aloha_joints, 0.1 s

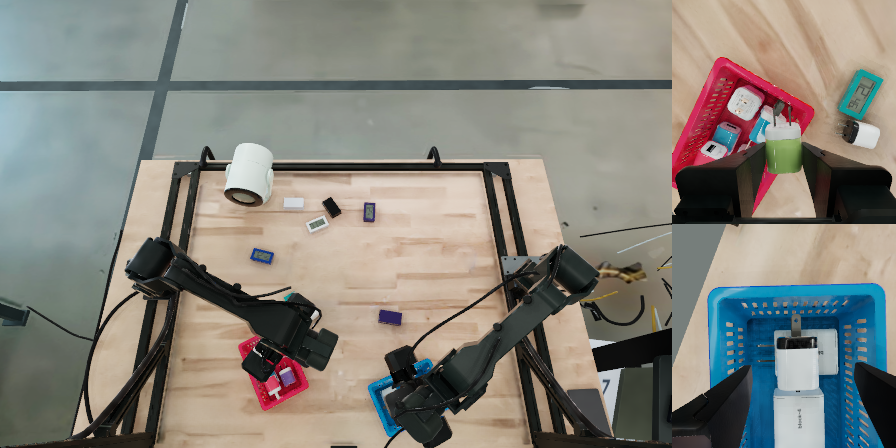R joints 41 109 82 -43 6 17, -269 -124 89, -13 31 -94, 92 38 0, 53. L joints -24 115 95 -78 -1 9, -142 146 100, 7 13 -99, 83 -55 -1, 29. Camera -292 21 1027, 43 0 -91, 0 -100 0
[-0.425, 2.012, 1.654, -1.363, -0.012, 0.152, 0.36, 0.714, 1.911, 1.431, -0.758, 0.099, 0.302, 0.66]

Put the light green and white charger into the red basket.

[-0.488, 2.083, 1.761, -1.400, -0.037, 0.261, 0.00, 0.714, 1.911, 1.431, -0.758, 0.099, 0.302, 0.67]
